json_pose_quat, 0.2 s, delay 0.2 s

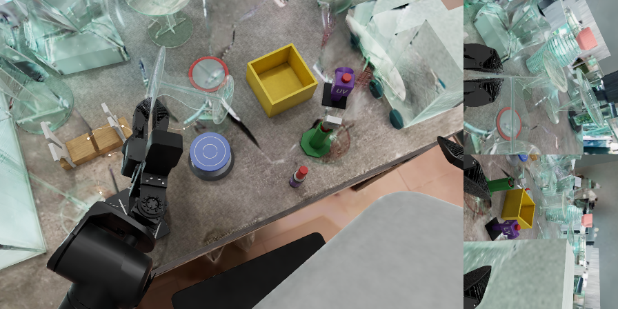R 267 -442 185, 88 38 -28, 40 -92 1, 92. L 518 80 190, 90 -30 -32, -41 -81 -42, 5. Camera 171 56 836, 28 -12 -95, -38 -92 0
{"right": {"position": [0.267, -0.442, 0.185], "rotation": [0.120, -0.783, -0.165, -0.588], "gripper": 0.092}, "left": {"position": [0.518, 0.080, 0.190], "rotation": [0.040, -0.751, 0.306, -0.583], "gripper": 0.005}}

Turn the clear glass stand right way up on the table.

{"left": {"position": [0.544, 0.083, 0.202], "rotation": [0.163, -0.682, 0.392, -0.595], "gripper": 0.000}}
